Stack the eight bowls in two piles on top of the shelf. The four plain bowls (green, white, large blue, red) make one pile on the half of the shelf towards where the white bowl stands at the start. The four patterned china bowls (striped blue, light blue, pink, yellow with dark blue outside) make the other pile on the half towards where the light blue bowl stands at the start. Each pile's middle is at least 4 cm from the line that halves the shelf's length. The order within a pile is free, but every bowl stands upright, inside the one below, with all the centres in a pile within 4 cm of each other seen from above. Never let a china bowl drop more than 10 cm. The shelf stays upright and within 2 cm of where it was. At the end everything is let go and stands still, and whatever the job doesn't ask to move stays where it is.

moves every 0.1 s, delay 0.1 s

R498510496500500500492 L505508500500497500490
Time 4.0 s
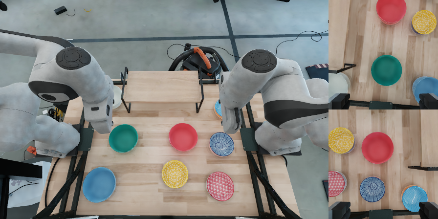C565 R554651312500600501504499600078e668564306 L449648311501600498509498400078e333565304

R495520493500500500492 L511516501501494501492
R491541485500500500492 L521533501502484502493
R488560478500500499495 L530550501502476503500
R487578471500503497488 L535565501503466506488
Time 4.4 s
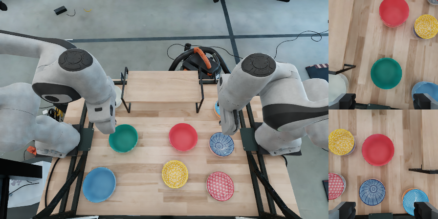C565 R552657310497600502503498600055e663563306 L453652311503600500521499402059e339563303

R486587467499506496500 L537574500503458507495
R489588465501520495487 L533577496503453508488
R493586464502532494500 L531576493503451508500
R503577464503542494489 L523575487503451508489
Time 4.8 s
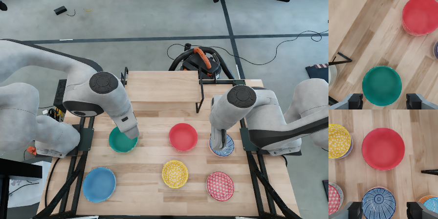C565 R549680301499600504518496598041e644559305 L461672310497600503561504421042e361559302

R512569466505546494500 L517574483504452507500
R521560472506545495500 L508571480504459506500
R526554477506542496500 L502568478504465505500
R524545484504531497500 L499556481503476504500
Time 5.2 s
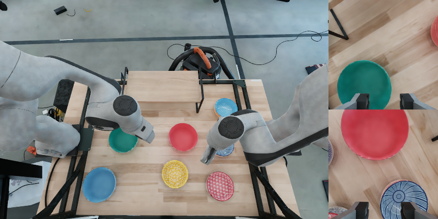C565 R554698290506599508560490579036e624559303 L463692303490599504590511457035e383560304

R523539489502522498500 L499544484502485503500
R515527496501512498500 L501527490501492501500
R510517499500507499500 L503515494501496500500
R505510501500503499500 L503507497
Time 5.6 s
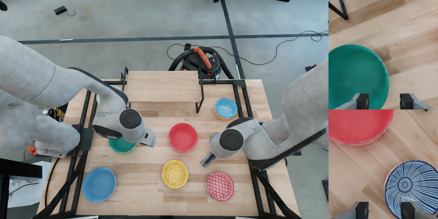C565 R559706287510599508573487567036e615560302 L462703300487599503594513468035e394562306

R503506502 L503503498
R503505501 L502503498
R503505501 L501503498
R503505501 L501504498
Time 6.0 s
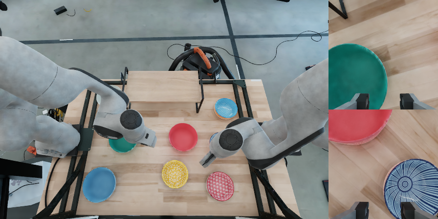C565 R559706288510599509574487566036e614561303 L463702300488599504594513469035e395563306

R503505500 L501504498
R503504500 L501503499
R502502500 L501503500
hold
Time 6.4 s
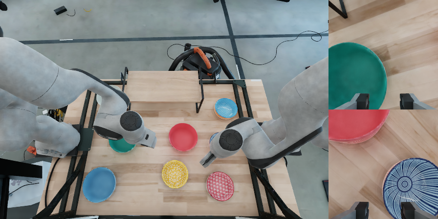C565 R560708288510599508574487566036e613561303 L463703299488599505594513469035e395563306

hold
hold
hold
hold
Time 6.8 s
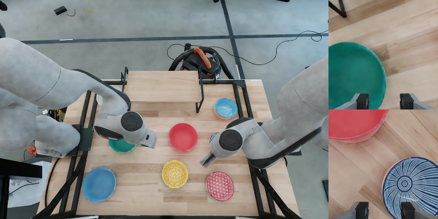C565 R560708288510599508574487566036e612561303 L463704300488599504594513469035e397563306

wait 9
R501510502 L498509501
R503521504 L497520502
R505533505 L496532502
R507545505 L494541501
R506547502498502497500 L493541499
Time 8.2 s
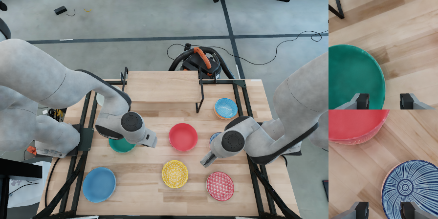C565 R560712289507599510573488567036e607563304 L463709301489599505594512469035e401565307

R503545499499502497500 L495537498
R498535498500501497500 L498526497
R493527498 L502517497
R492518498501500499463 L504509497500500501465
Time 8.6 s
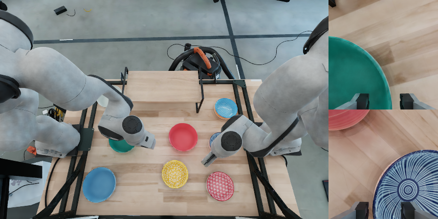C565 R563721289509599508574488566036e596568305 L461718301487599504594513469035e409569309

R492512499501500499463 L504504497500500500465
R493509500501500499479 L503502498500500500479
R495508501501500499492 L502502498500500500495
R495508501501500499492 L501502498500500500495
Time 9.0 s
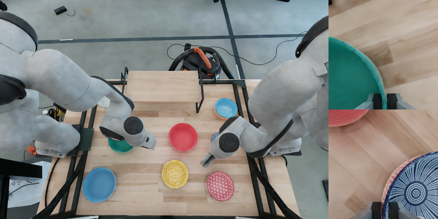C565 R562722289509599508574488566007e594569304 L461719301487599504594513469005e410570309

R495508501501500499492 L501502498500500500495
R494500502 L502493499
R495491503 L502484499
R491473509501498499493 L505466503500503500495
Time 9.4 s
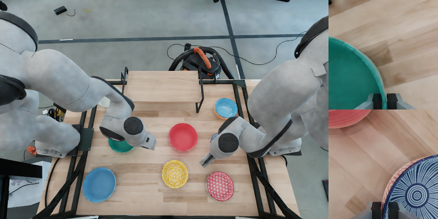C565 R561723289509599509574488566007e595569304 L462718301488599504594513469005e409570308

R487455515500496499493 L505449506500507501495
R480435526501488500493 L507430511500517501495
R476420536502480502493 L508418517500526501495
R476413544503472503493 L507415523500534500495
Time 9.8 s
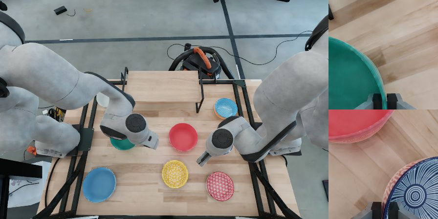C565 R554712293511599507567487573007e605565306 L467706302488599506589513456005e400565307

R477413547502467503493 L506417527499539501495
R478417548502463502493 L504425531499542501495
R477423549501460501493 L504432533499544502495
R476432554500458500493 L502444541499545502495
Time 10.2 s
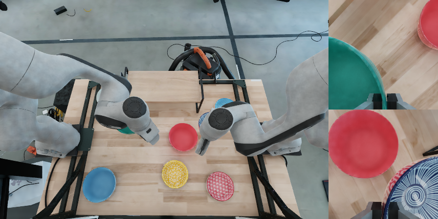C565 R544689307504599513536486592007e625558305 L472683311493599512563513423005e384559305

R476439557499457499493 L501453548498546502495
R477453564499457499493 L497467557499545503495
R478463570499457499493 L494478563499545503495
R483480576500459499493 L489490568500543503495
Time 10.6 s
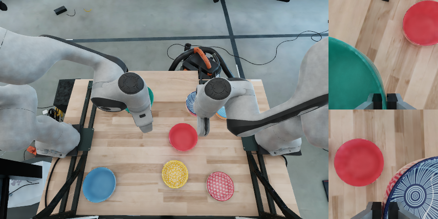C565 R535674325498599513493487599007e632558307 L474672327499599513521513403005e376558306

R486494580501462498493 L486498570500541502495
R488508577501468498493 L484502565500535500495
R487517573501473499493 L482506560500529500495
R488518558500481499493 L482508545500520500495
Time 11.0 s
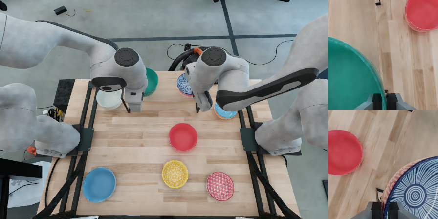C565 R532673350494599512461486591007e628558312 L471671349502599513484513402005e375558309

R489515545500487499493 L483507533500513501495
R491508525499493500493 L488505517500507501495
R493500510499496501493 L492503506500505500495
R495495501498497502493 L495501501500504500495
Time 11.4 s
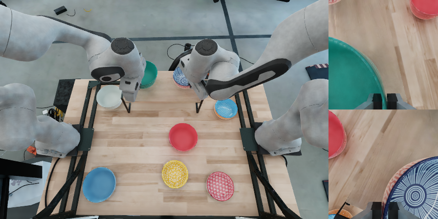C565 R530679361496599513453486587007e619560316 L468673357503599512477513404005e376558311

R497492498498497503493 L495501500500503500495
R498492497498498503493 L495501500
R498492497498498503493 L495501500
R500493497498499502493 L495501500
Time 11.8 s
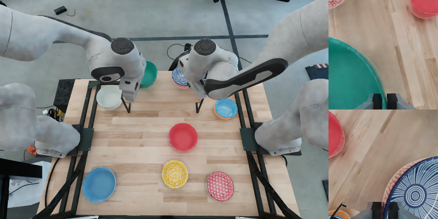C565 R529679362495599513452486586007e618560316 L468673357503599513475513404005e376558311

R501493497 L495501500
R502494497 L497500499
R502495498 L498498498
R503497498 L499497498
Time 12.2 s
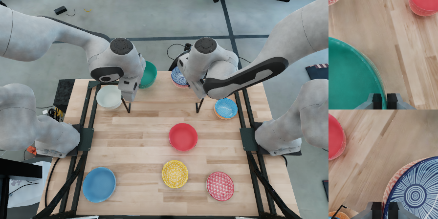C565 R528678361493599512451486586007e619560316 L467674357502599513474513404005e376558311

R504499499 L499497498
R505501498 L499497499
R505502498 L499497499
R504502498 L499497499
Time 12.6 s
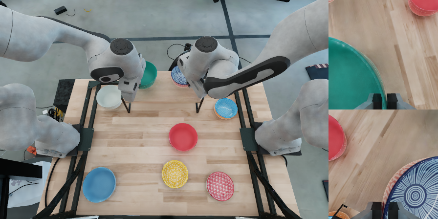C565 R529677361493599512451487586007e620560316 L467673357503599513474513404005e376558311

R502501499 L499498499
hold
hold
hold
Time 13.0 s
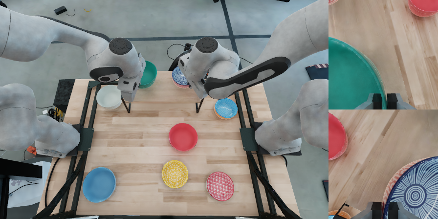C565 R529677361493599511451487586007e620560316 L467673357503599513474513404005e375558311

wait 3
R499505500 L500506500
R499509499 L501511499
R498514498 L501516499
R497519498 L503520499
R495520499 L505521500
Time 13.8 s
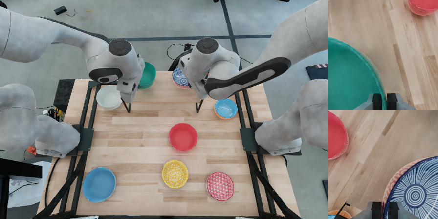C565 R530678360494599511451488586007e619560316 L466675356503599512473513404005e375558311

R493521501 L506522501
R492521502 L507521502
R492521502 L507520503
R492521502 L506519503
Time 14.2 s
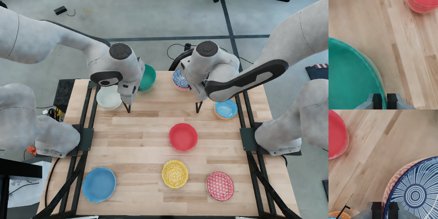C565 R531682359494599511451488586007e618560316 L466679356503599512473512405005e378559312

R493520502 L506518503
R493518502 L505515503
R493516502 L505514503
R493514503501500501527 L505511503502499500529
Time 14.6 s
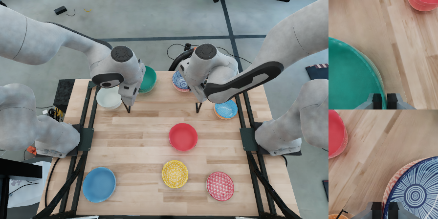C565 R530684359494599511450488586007e616561317 L466681356503599512473512405005e380559313

R493512503501500501527 L505509503502499500529
R494511502501500501523 L505508503502499500524
R495511502 L505508502
R495511502 L505508502
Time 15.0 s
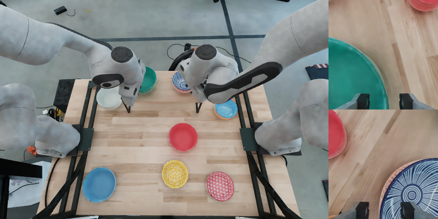C565 R530684360493599511450487586034e615561317 L466682356503599512473513404034e381559313

R496511502 L504508502
R497510502 L503506502
R497506501 L503504502
R497502501 L503500502
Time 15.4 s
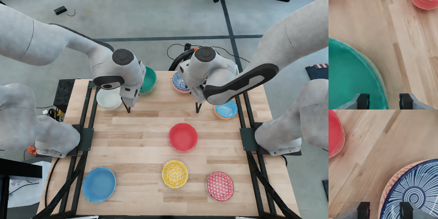C565 R530688360493599511450487586033e613562318 L466684356503599513474513404034e382560313

R497486500 L503486500
R498473499 L502473499
R502454495500501500505 L499454495500500500505
R506437491500501500505 L495437490499500501505
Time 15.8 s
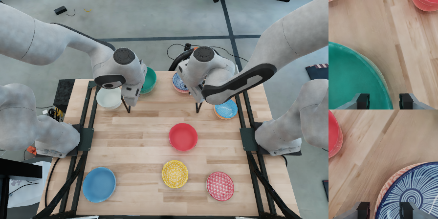C565 R528685361493599512450486586034e614561317 L468681357503599514474514405034e380559313

R511441479 L490442477498502501500
R516452468499500500500 L486454464498504500500
R522477447498500498500 L479480441496510501500
R528500431497499497500 L473502424494514503500
